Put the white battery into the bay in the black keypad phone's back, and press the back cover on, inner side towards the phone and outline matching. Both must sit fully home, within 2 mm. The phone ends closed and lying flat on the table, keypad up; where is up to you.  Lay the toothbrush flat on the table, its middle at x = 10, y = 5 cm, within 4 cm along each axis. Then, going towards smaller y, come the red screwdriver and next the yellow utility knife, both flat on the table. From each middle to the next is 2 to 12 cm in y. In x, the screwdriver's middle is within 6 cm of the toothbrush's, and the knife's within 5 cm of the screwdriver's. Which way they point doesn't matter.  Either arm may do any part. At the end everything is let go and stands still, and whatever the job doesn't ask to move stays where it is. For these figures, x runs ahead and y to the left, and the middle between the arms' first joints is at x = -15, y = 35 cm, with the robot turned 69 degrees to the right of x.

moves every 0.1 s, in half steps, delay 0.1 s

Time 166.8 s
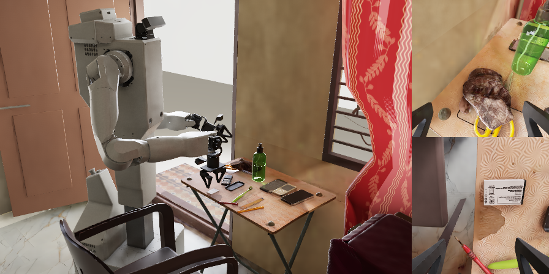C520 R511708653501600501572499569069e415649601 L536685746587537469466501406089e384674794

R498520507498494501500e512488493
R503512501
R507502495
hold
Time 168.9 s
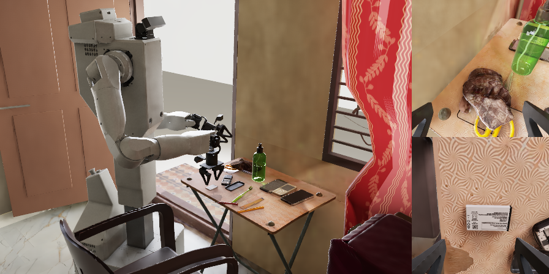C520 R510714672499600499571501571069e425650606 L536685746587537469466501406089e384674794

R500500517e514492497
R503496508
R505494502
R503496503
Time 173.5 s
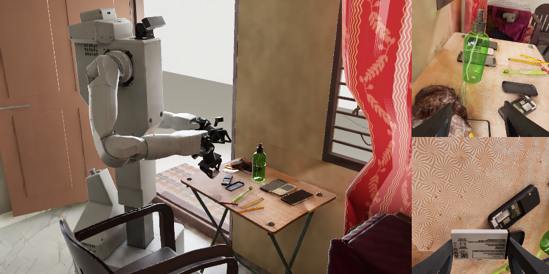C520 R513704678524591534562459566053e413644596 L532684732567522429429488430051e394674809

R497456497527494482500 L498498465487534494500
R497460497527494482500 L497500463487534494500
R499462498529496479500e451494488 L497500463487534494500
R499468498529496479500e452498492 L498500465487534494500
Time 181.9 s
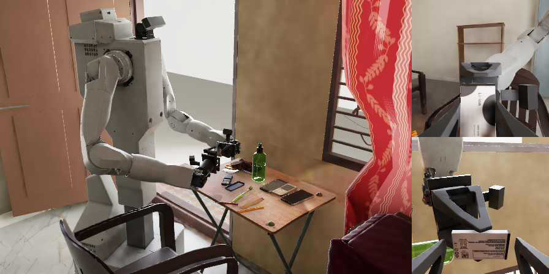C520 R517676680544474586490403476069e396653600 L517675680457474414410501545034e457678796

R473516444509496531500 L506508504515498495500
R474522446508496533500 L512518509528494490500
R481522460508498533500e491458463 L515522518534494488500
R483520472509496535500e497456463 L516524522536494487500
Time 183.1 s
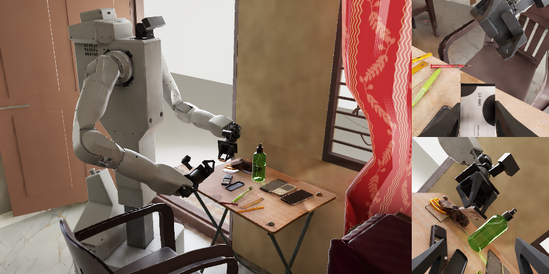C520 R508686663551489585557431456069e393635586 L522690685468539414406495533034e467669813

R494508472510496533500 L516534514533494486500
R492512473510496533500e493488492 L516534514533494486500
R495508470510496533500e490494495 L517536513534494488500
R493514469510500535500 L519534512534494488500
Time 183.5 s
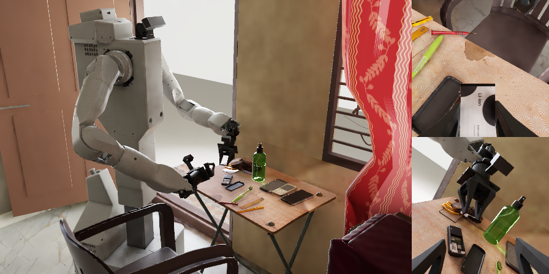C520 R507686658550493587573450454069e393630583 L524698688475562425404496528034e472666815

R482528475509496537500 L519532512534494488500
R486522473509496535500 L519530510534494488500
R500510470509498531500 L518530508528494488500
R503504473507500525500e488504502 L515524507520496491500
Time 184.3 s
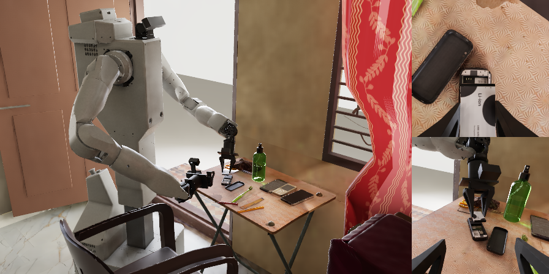C520 R504690651547501588588489453069e391628582 L528711692488586450402499522034e479663812

R496508489502500512500 L503518501
R496508489502500512500 L500518500503500501500e490510489
R496506489502498512500e489508504 L500516500e490512489
R498504490501500508500e491508503 L499510496
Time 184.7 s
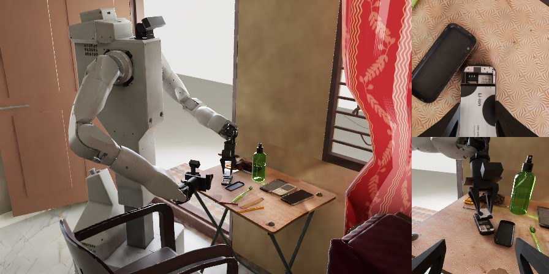C520 R503692649546503589589497454069e391628582 L529713692489587452402500522034e479663811

R498506494 L497506499
R489512504
R492508501
R496506499
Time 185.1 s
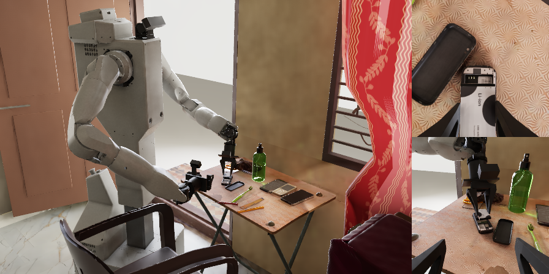C520 R503692648547503588588499453069e390629582 L529714692489587452402500522034e478664810

R496504499
R497504499
R497502499
hold
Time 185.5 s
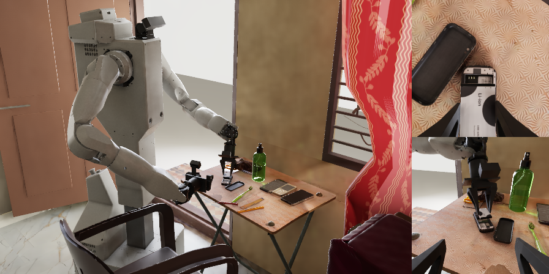C520 R503692648547503588588499453069e390629582 L529714692489587452402500522034e478664810

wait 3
L500504494
L498508490500502500500
L497508486500504500500
L497506486499504498500
L497510491
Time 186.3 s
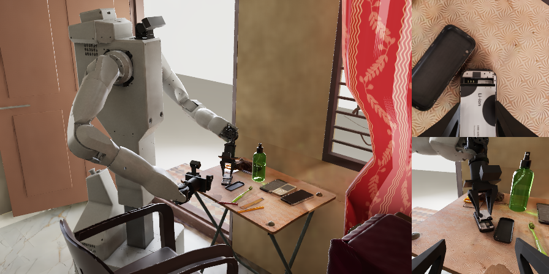C520 R503692648547503588588500453069e390629582 L529716690488587452403499523034e478665809

L500508494
L501508497
L502508499
L500504500
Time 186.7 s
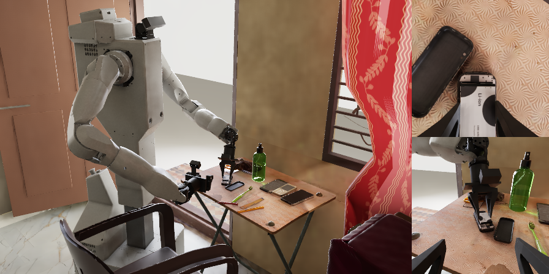C520 R503692648547503588588500453069e390629582 L528717690487587451403499523034e478665808

hold
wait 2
L501504497500502500500
L502508495
L503510497
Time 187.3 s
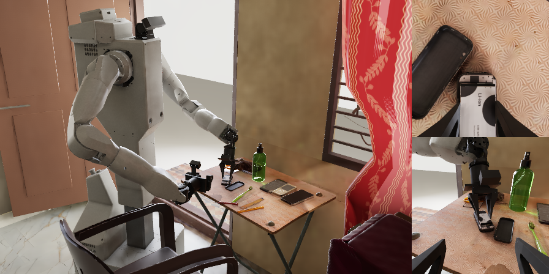C520 R503692648547503588588500453069e390629582 L528718689487587452403499524034e478665808

L503506497
L499504498500502500514
L500502500500502500509
L502502499500500500505
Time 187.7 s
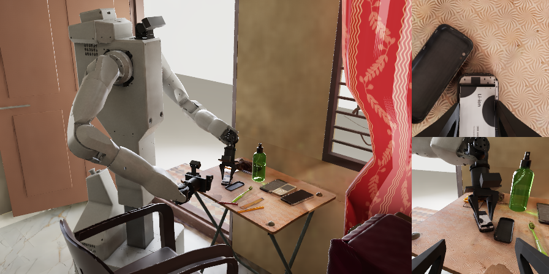C520 R503692648547503588588500453069e390629582 L528719689487586451403499525040e478665807

hold
hold
hold
L500492500
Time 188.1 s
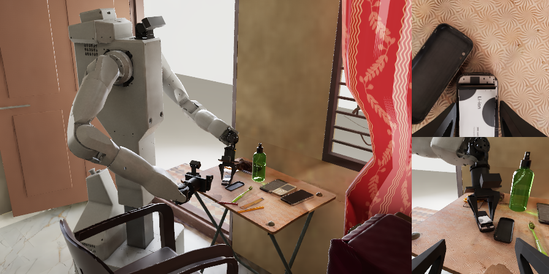C520 R503692648547503588588500453069e390629582 L528720689487586452403499525043e478665807

L500484500
L502482499
L500482500
L500490500500500500467
L499496503502500499467
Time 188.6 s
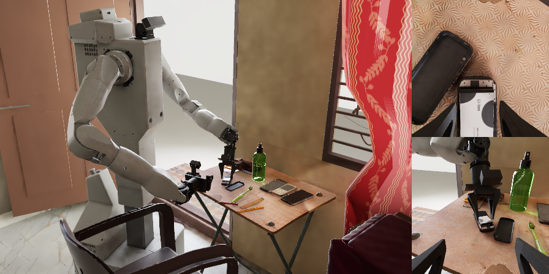C520 R503692648547503588588500453069e390629582 L528717688487586451403499525036e479665807

L501498502502500499481
L503496501
hold
hold
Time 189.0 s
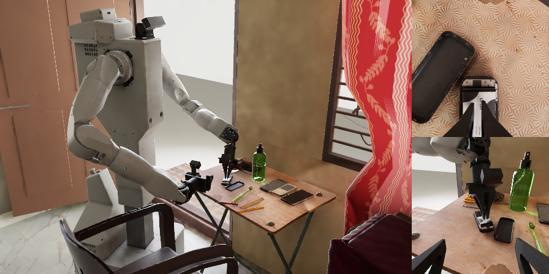C520 R503692648547503588588500453069e390629582 L529717688487586452403499525008e479665807

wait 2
L500508500
L500514500
L500516500
L500518500
L499520503
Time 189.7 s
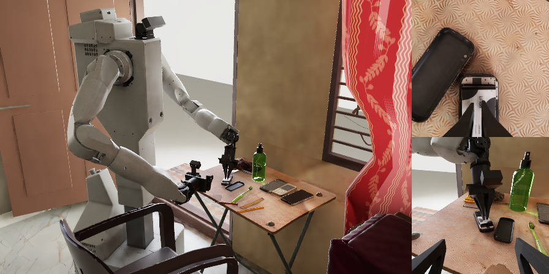C520 R503692648547503588588500453069e390629582 L529718689487587452403499525008e479665807

L498520505
L498518505
L496520506
L496526508
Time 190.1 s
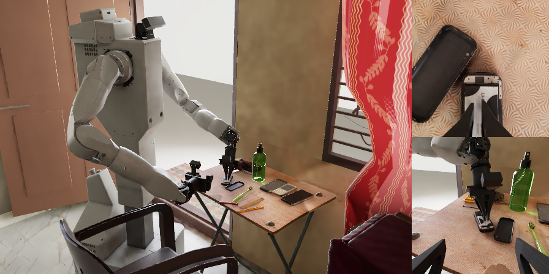C520 R503692648547503588588500453069e390629582 L529719689488587451403500525008e479665807

L495530510
L495528510e482510498
L495526510e484510497
L495526508
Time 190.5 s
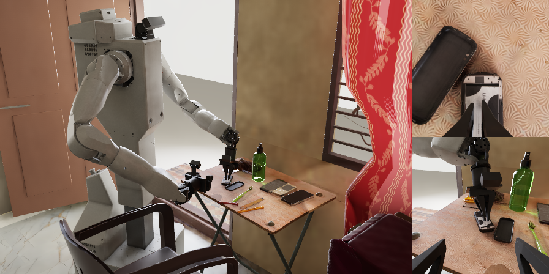C520 R503692648547503588588500453069e390629582 L530719689487586450403501526008e478666807

L493526509
L493526511
L495526510
L495526510
L493526511
L493526511
L496516506
L497506503
L499496503
L500486500502496499500
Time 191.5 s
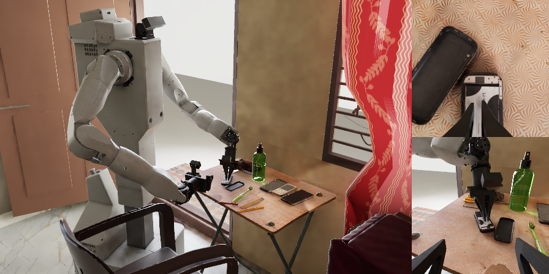C520 R503692648547503588588500453069e390629582 L530719689488586451403501525008e477666806

L499488498500498500540
L497494499500500500540
L500500500500500500536
L503500501500498500517
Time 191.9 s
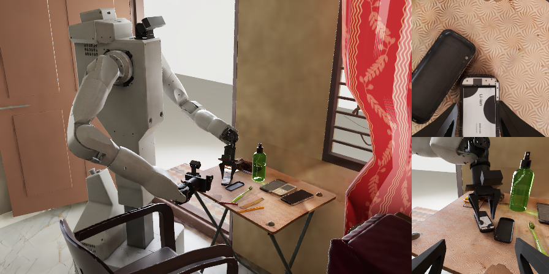C520 R503692648547503588588500453069e390629582 L529718688488587451403500524046e478666806

L501502502500498500507
hold
hold
hold
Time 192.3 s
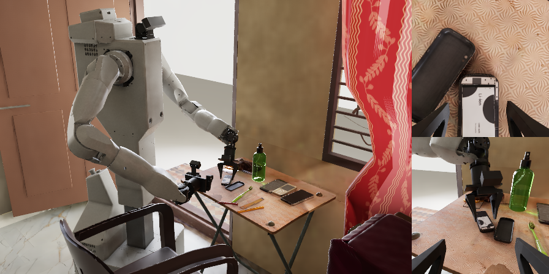C520 R503692648547503588588500453069e390629582 L529718688488587452403500524057e477666806

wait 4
L501508504
L502514506
L500512506
L502514506
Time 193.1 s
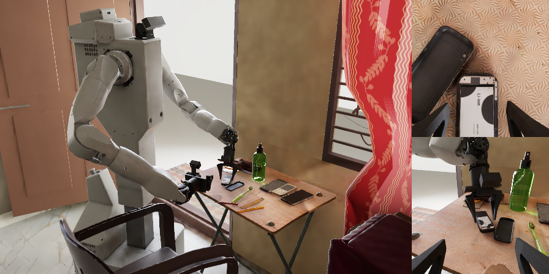C520 R503692648547503588588500453069e390629582 L528719689488587452403500524057e477666807

L503514503
L503516501
L500514500
L500512500
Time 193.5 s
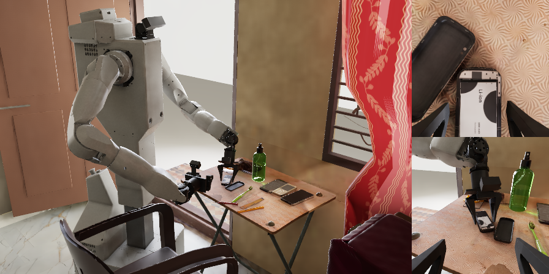C520 R503692648547503588588500453069e390629582 L529722690488587452403500523057e476667807

L500510500
L500510500
L500508500501500502480
L503508501501500502480
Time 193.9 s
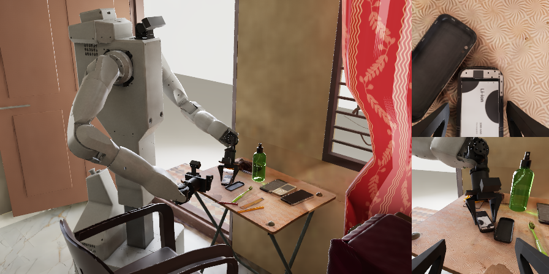C520 R503692648547503588588500453069e390629582 L530722690489587451403501523052e476667807

L499506503501500502489
L496506501501500502492
L496506501501500502492
L498506501501500502492
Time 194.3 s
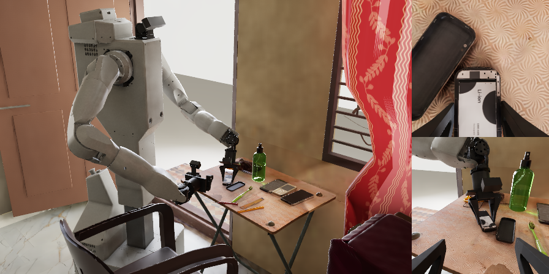C520 R503692648547504588588500453069e390629582 L530722690489587451403501523045e476667807

L498506501
L498506501
L498506501
L498506501
L496506501
L498506501
L498506501
L496506501
R506494511505500496493 L496476499492502503490
R511488519511500494493 L496448499483502506490
R515484529512500493500 L492428496476504509490
R514486533512498493500 L501418496471504508490
R517482530514498493500 L496424495469506509490
